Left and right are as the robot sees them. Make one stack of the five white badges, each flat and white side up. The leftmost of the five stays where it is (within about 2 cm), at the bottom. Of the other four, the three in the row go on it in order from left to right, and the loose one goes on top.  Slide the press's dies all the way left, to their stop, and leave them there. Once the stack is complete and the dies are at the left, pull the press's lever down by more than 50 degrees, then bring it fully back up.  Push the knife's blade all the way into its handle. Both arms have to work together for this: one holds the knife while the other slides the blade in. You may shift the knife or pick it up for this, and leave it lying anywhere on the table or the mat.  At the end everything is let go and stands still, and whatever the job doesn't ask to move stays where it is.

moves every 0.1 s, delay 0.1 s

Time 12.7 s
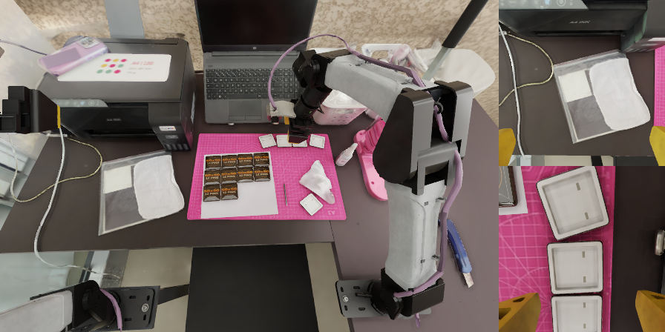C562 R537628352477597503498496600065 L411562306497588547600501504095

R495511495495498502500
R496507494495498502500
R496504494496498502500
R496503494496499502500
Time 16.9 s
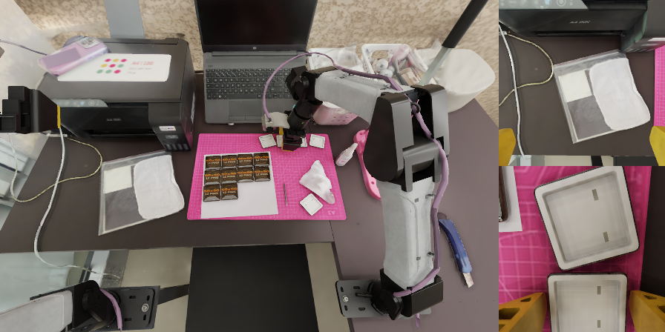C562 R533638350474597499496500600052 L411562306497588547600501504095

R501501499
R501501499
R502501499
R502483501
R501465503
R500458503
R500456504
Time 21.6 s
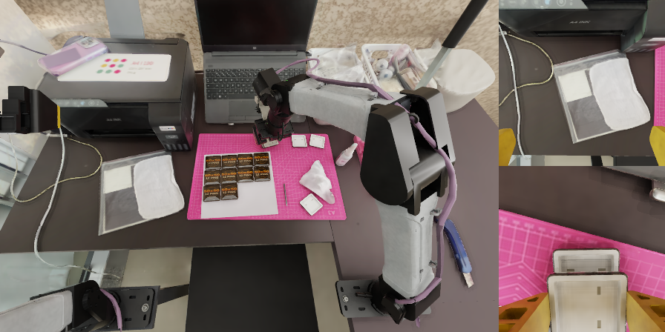C562 R521633349493597524595499530048 L411562306497588547600501504095

R502500497
R502500497
R502500497
R502501497
R501501497
R501501498
R501500498
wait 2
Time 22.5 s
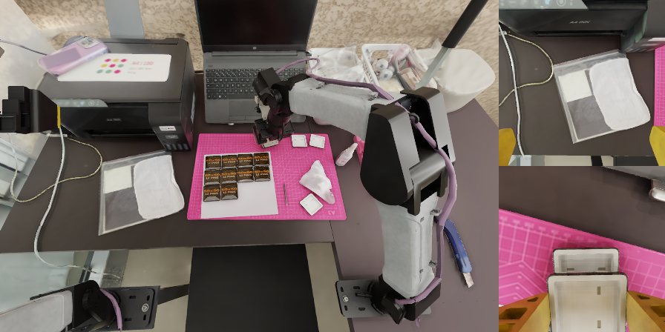C562 R521633348494597523595499530048 L411562306497588547600501504095

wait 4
R499501504
R498502507
R498503510
R497504513
R496507513500501500500
R498514508
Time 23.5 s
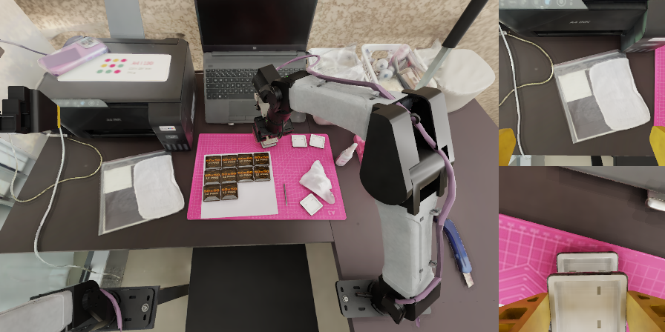C562 R520631350493597525595500530048 L411562306497588547600501504095

R500518504
R501517503
R501516503
R501514503
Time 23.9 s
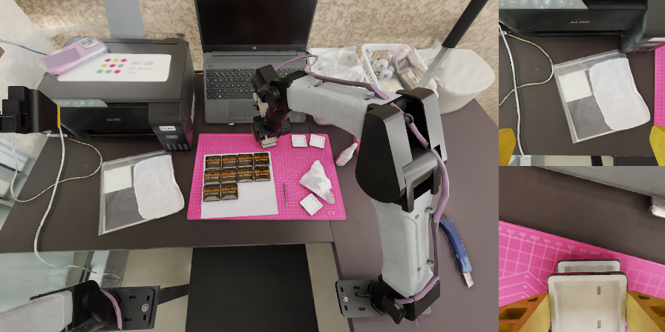C562 R519632351493597524595499530048 L411562306497588547600501504095

R500514503
R501514503
R501514503
R501514503
R500512503
R500506504
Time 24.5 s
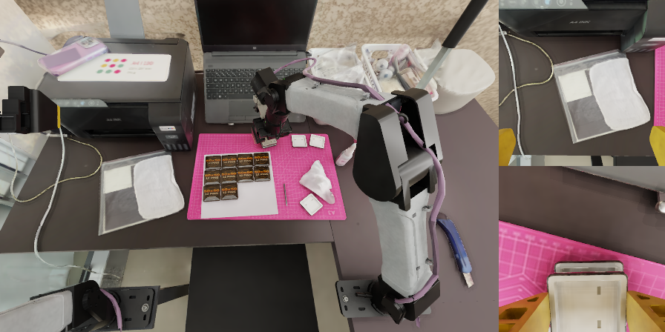C562 R520635350494597522595499530048 L411562306497588547600501504095

R499499505
R499497505
R499498503
R499499501
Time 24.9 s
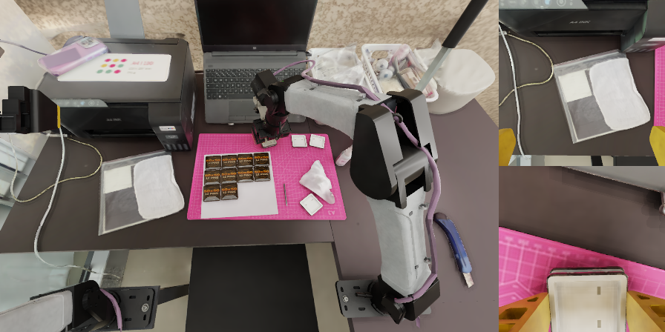C562 R520636351494597523596499529048 L411562306497588547600501504095

hold
hold
hold
R500500499500500500516
R500500499500499500516
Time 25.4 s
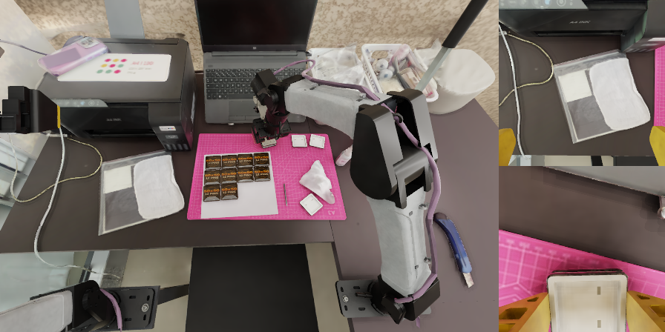C562 R520636351494597523596499529051 L411562306497588547600501504095

R500500499500499500510
hold
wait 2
R500476500
R499452502
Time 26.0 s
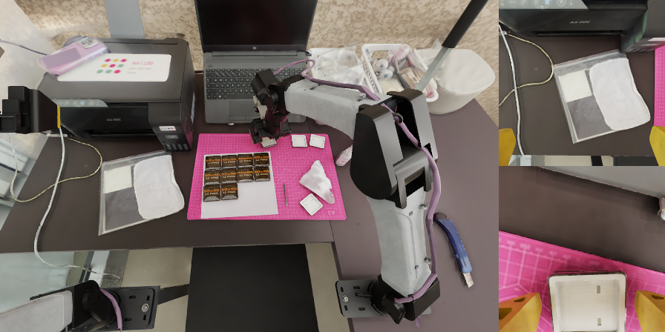C562 R520636352494597523596499529063 L411562306497588547600501504095

R500443502500498500500
R503447499500496500500
R512472490496488497500
R518484487495481495500
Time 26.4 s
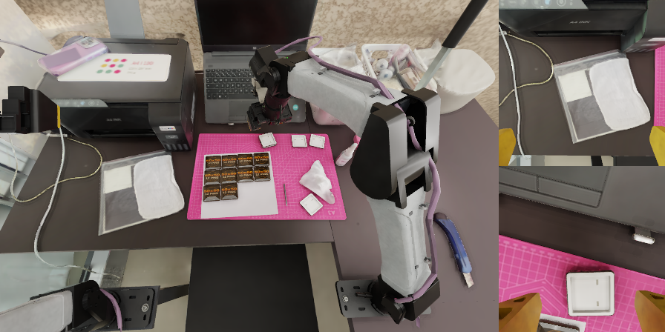C562 R518623355492596526595500531063 L411562306497588547600501504095

R519486491496476496500
R517485494498473497500
R515484494499471498500
R514484494499470499500
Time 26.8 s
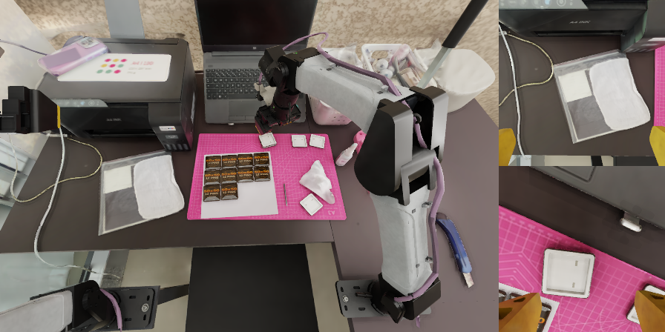C562 R524624353493598519587497548063 L411562306497588547600501504095

R513484493499469499500
R514485492498469499500
R514485492498469498500
R513485492498469499500
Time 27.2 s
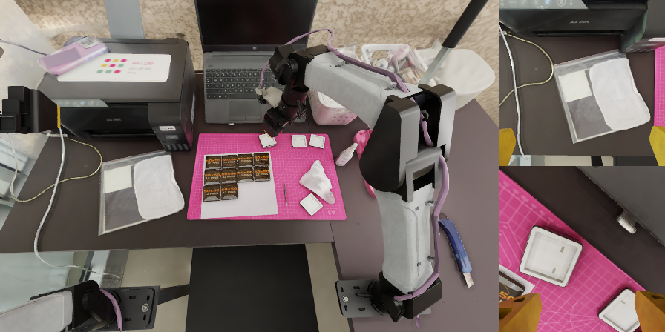C562 R529624353491599514572496570063 L411562306497588547600501504095

R513484493498469499500
R513486494498469499500
R513489494498469499500
R513493492497469498500
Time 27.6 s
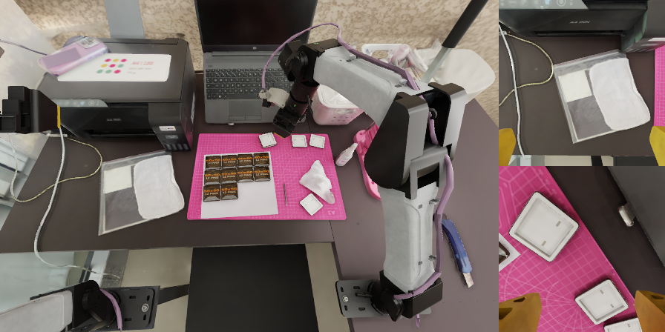C562 R534622353491599511550495586063 L411562306497588547600501504095

R513497491496468498500
R512500491495468498500
R513510491494472498500
R513518489494476498500
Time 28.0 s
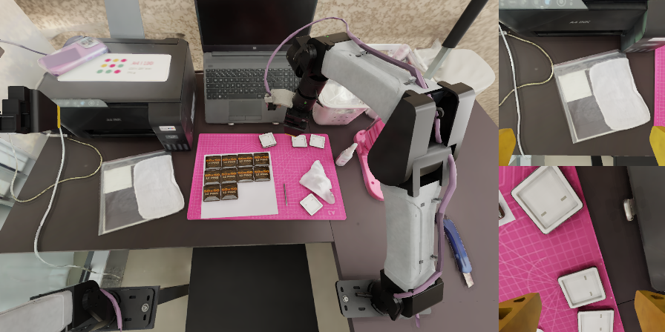C562 R539620353491599508524494597063 L411562306497588547600501504095

R513522488493480498500
R510519488494484499500
R506516492496488500500
R504516492496492500500
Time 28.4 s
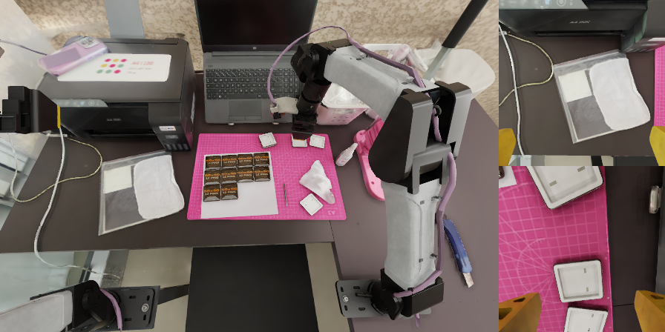C562 R543625352493600504507497600063 L411562306497588547600501504095

R503514493496494500500
R503513493497495501500
R504514493497495501500
R505515492496496500500
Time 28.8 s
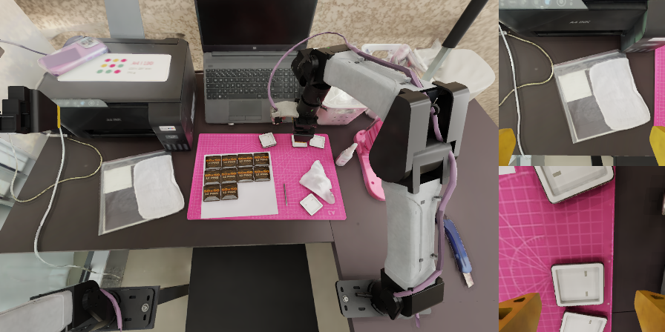C562 R543628352493600503502497600063 L411562306497588547600501504095

R503510494497496501500
R501506495497497501500
R501506493497498501500
R501505493496498501500
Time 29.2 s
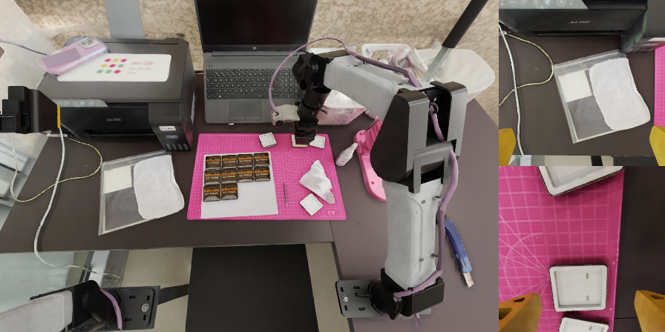C562 R544630352493600503500497600063 L411562306497588547600501504095

R501505492496499501500
R501504493496499501500
R501504492496499501500
R501504493496499500500
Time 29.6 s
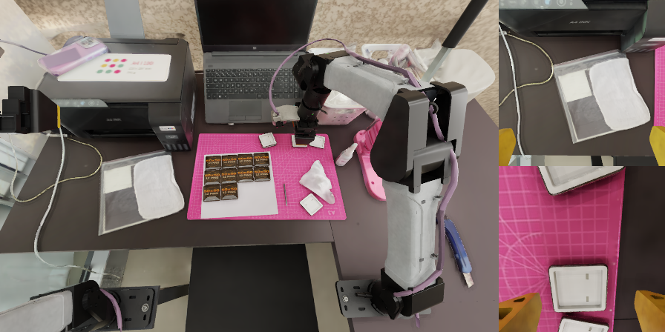C562 R544630352493600503499497600063 L411562306497588547600501504095

R500504493497499500500
R500503494
R500502495
R500500497
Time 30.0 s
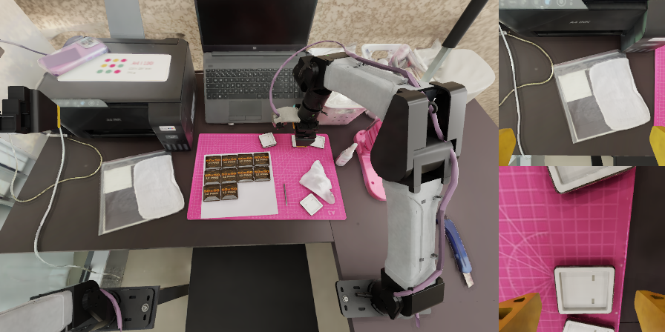C562 R545631350492600500498500600063 L411562306497588547600501504095

hold
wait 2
R499505500
R499510500500501500500
R498513501
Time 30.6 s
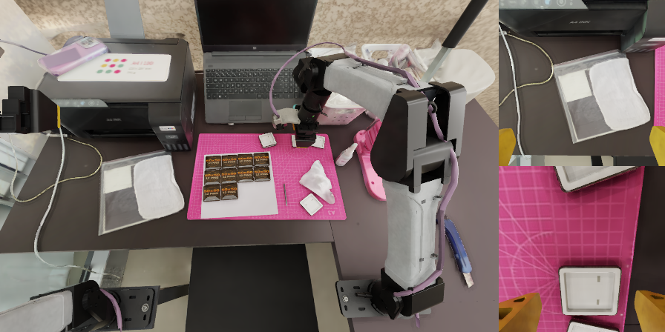C562 R545632349493600499498501600063 L411562306497588547600501504095

R497511505
R497511506
R498511506
R498512505
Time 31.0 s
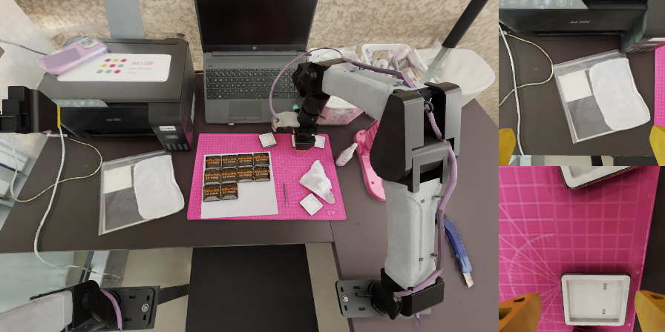C562 R545635349493600498498502600063 L411562306497588547600501504095

R498512506
R498511506
R498508506
R498505505
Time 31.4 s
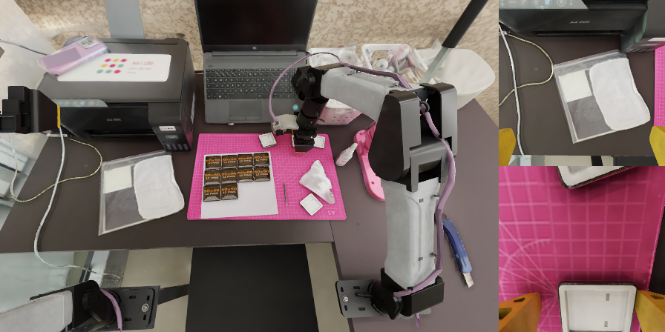C562 R545638349493600498498502600063 L411562306497588547600501504094

R498503505
R498503505
R498502505
R498502504
R499502504
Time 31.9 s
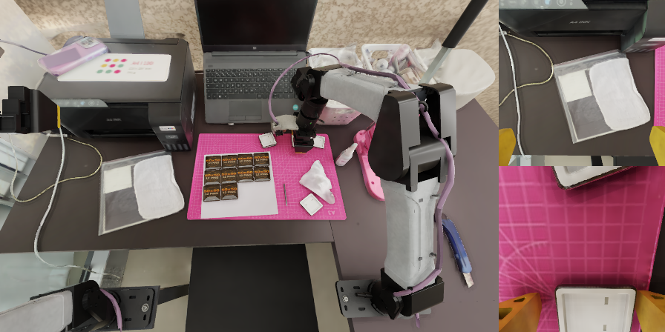C562 R545638349493600498498501600063 L411562306497588547600501504094

R499502503
R499502502
hold
hold
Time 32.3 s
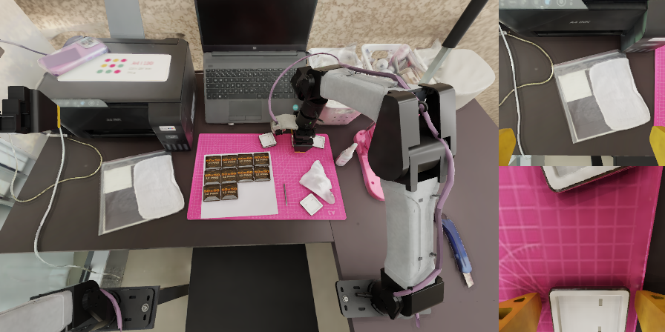C562 R545638350492600500499500600063 L411562306497588547600501504094

hold
R500501500500501500482
R500501500500501500482
R501501500500500500490
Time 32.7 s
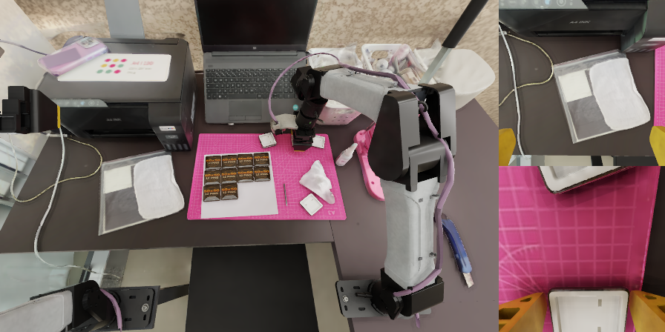C562 R545638350492600500500500600052 L411562306497588547600501504094

hold
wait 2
R499483502
R499465504
R499459503
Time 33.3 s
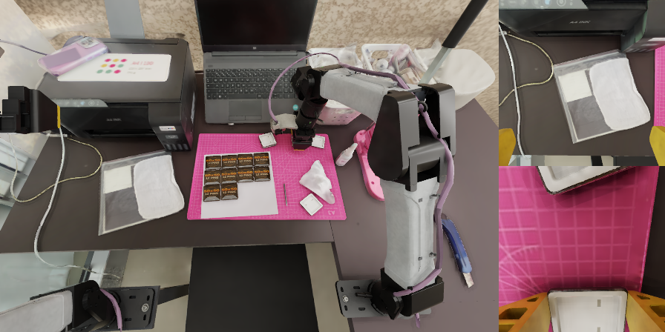C562 R544638350492600500500500600048 L411562306497588547600501504094

R500457500
R501460493498501499500
R501457491498502499500
R496463494499510500500
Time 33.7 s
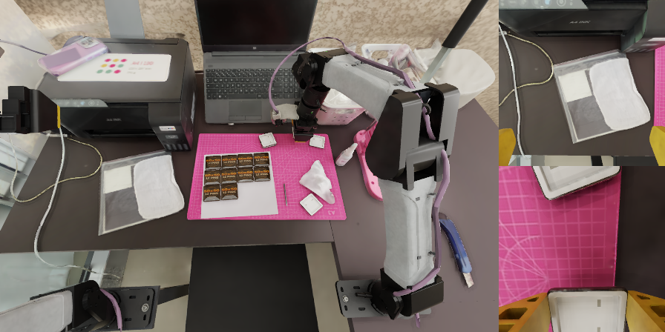C562 R544629352492600500500500600048 L411562306497588547600501504094

R492473494499517500500
R488482493499523500500
R485484495500525501500
R484485498502527501500
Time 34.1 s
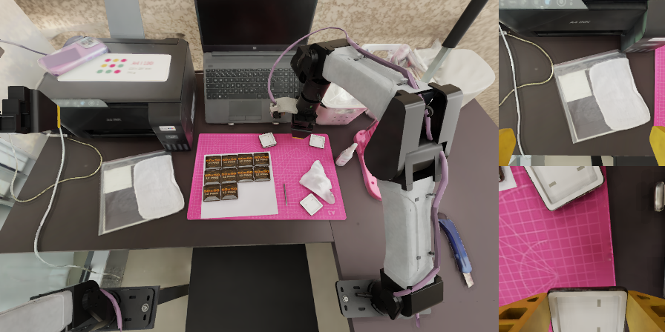C562 R542625352492600500515501599048 L411562306497588547600501504094

R484485500503528501500
R485485502504529501500
R485484503504529501500
R485484504505529501500
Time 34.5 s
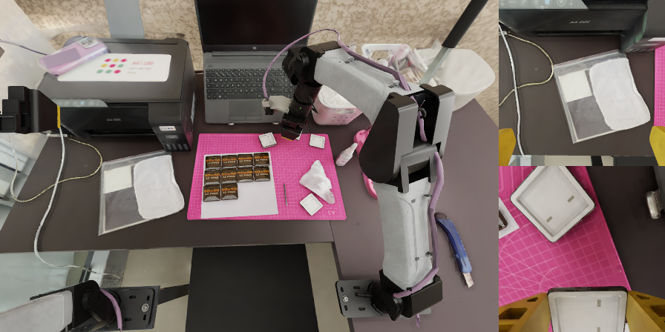C562 R536626351491600501539502592048 L411562306497588547600501504094

R486483505505529501500
R486484505505529500500
R486484505505529500500
R486484506505529500500
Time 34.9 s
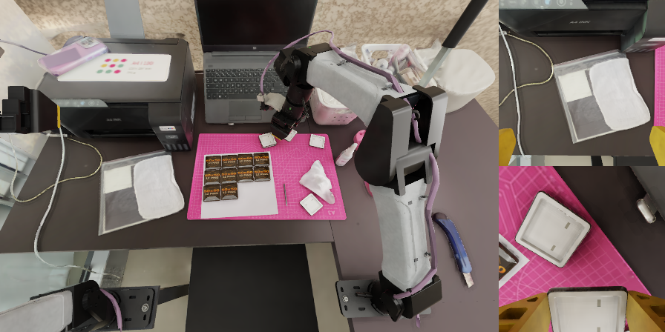C562 R531626350492600504562502578048 L411562306497588547600501504094

R486484508506530500500
R486485509506530500500
R487488509506530500500
R487496508505527500500
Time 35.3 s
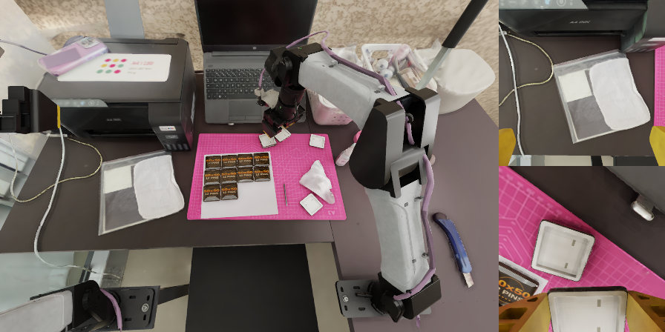C562 R527625350493600507581501559048 L411562306497588547600501504094

R487500507505524500500
R488502508506520500500
R492498508506515500500
R495498507505511500500
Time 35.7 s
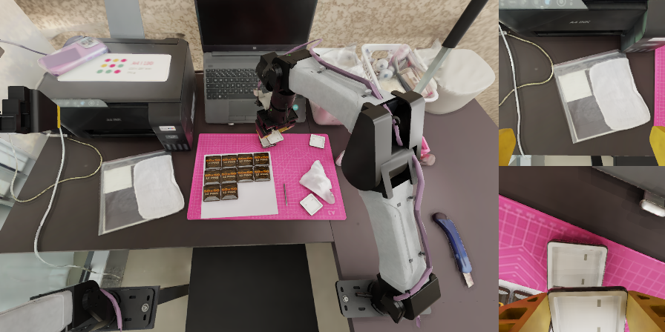C562 R522628350495599509592501540048 L411562306497588547600501504094

R497499506505508499500
R498501505504506499500
R497502504504505498500
R496502504504504498500
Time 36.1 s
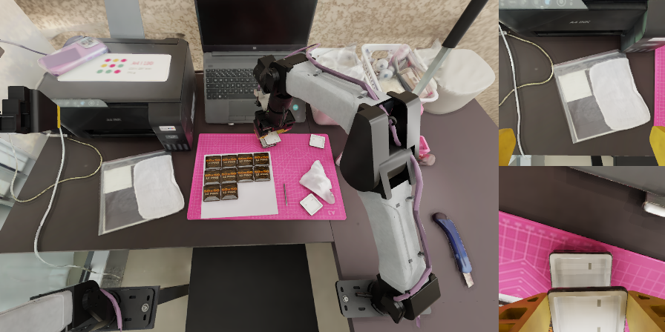C562 R521630351495599510594502533048 L411562306497588547600501504094

R496501504504504498500
R497499504504503499500
R499496504504502499500
R500494505504501499500
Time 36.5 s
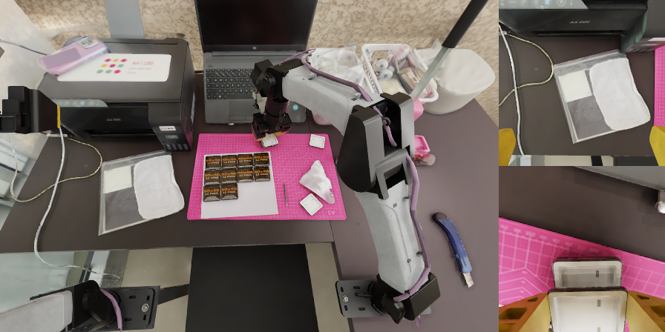C562 R520633350495599510595501530048 L411562306497588547600501504094

R500492505504501499500
R500491505504501499500
R501491504503501498500
R500491504503500498500
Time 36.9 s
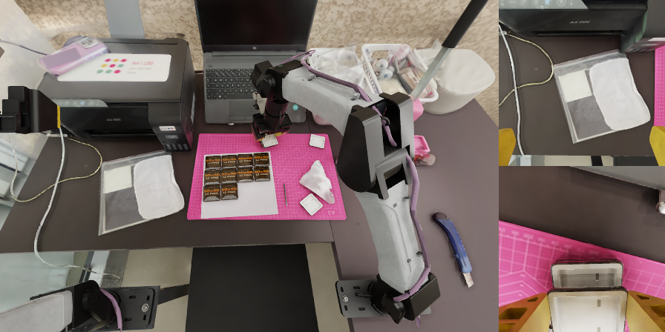C562 R520633351495599511596501529048 L411562306497588547600501504094

R500491503
R498492504
R499493503
R499494502
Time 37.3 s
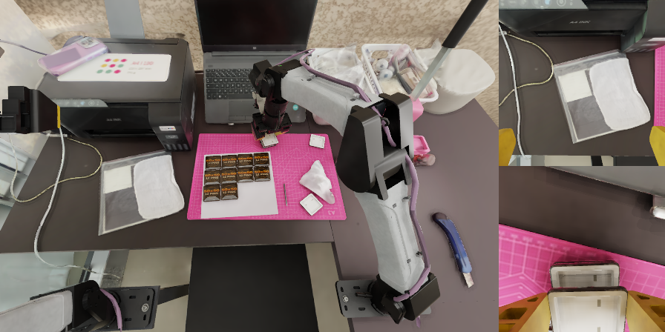C562 R520632352497599513596499529048 L411562306497588547600501504094

R500496500
R501498499
R501498499
R500498499
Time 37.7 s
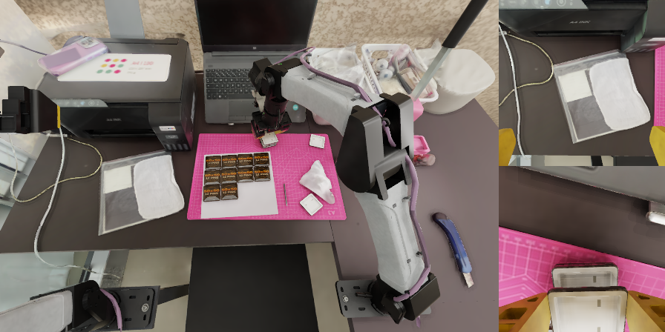C562 R520631352497599514596499529048 L411562306497588547600501504094

R500498500
R500498500
R500498500
R500498500
R500498500
R500498500
R499498500
R498500503
R497502505
R496504506500499501500
R497510504
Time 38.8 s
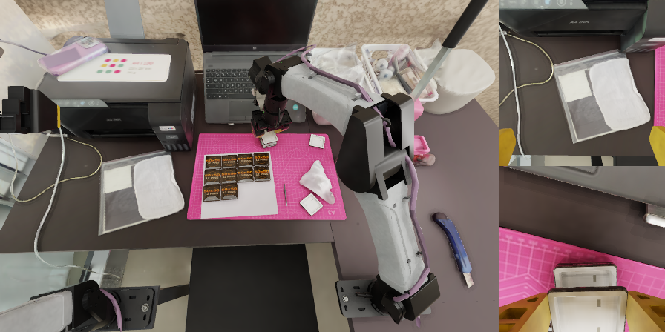C562 R519630353496599515596499529048 L411562306497588547600501504094

R499518500
R501521497497499499500
R501522497497499499500
R502522496496499499500
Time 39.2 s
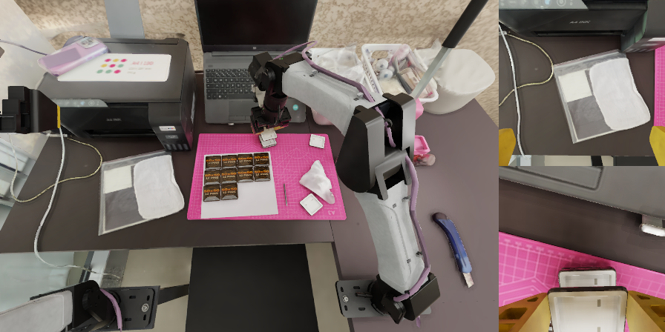C562 R519629354495599517596499529048 L411562306497588547600501504094

R501519498497499499500
R500518499497499499500
R501517499
R501517499497499499500
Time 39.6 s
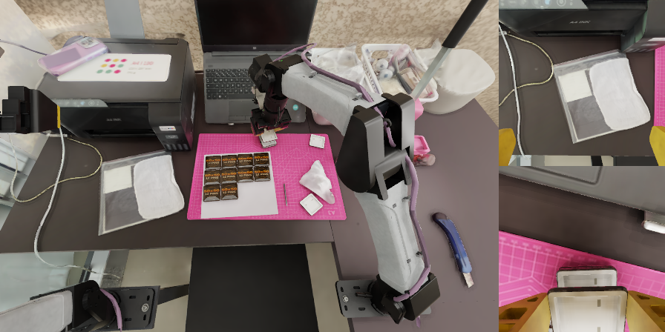C562 R519630353496599516596499529048 L411562306497588547600501504094

R501516499
R500511499
R500505500
hold
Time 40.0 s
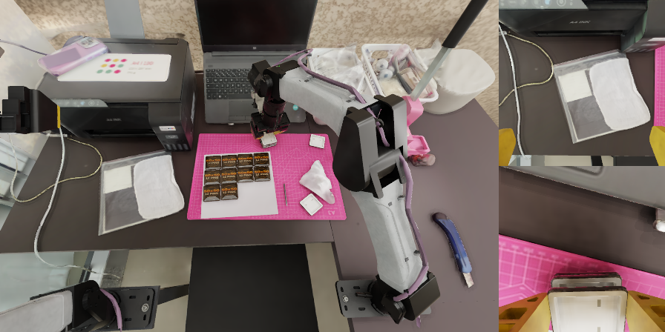C562 R519634353497599514595499530048 L411562306497588547600501504094

hold
hold
R499500499500500500516
R499500499500500500516
R500500499500500500510
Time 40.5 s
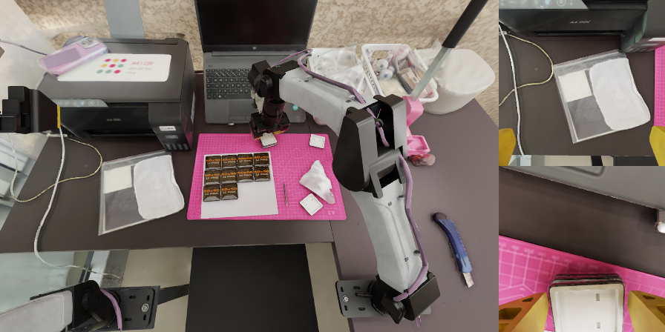C562 R519634353497599514595499530059 L411562306497588547600501504094

hold
hold
hold
R500475501
R499451503
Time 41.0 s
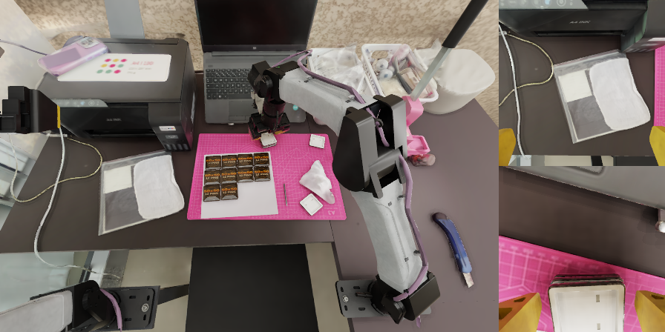C562 R519634353497599514595499530063 L411562306497588547600501504094

R502443502502501501500
R509451495501503500500
R527478484500508497500
R539485485505513498500
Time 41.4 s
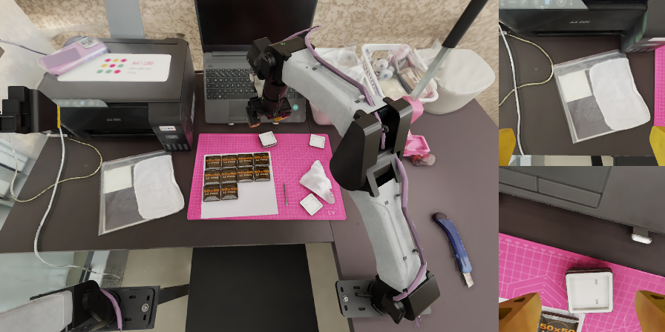C562 R518622355495598517595500530063 L411562306497588547600501504094

R546482491513518500500
R544473508523520502500
R540471519528521503500
R538476520528521503500
